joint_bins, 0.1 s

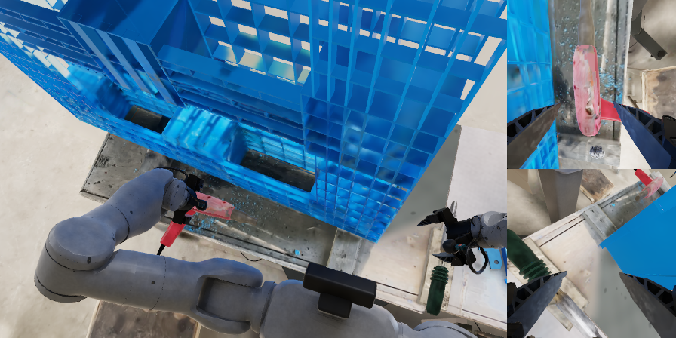R joints 35 -9 -54 -116 15 -26 56, 287 -197 128, -7 55 -83, 68 64 36, 82. L joints 78 41 -34 -123 -17 -3 -27, 222 460 112, 20 3 -98, -98 6 -20, 83. Camera -2 12 1179, 32 26 -91, 30 -94 -16

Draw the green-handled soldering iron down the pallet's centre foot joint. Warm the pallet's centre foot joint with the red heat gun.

142 114 111 123 117 119 127 254 128 128 128 128 128 128 128 255
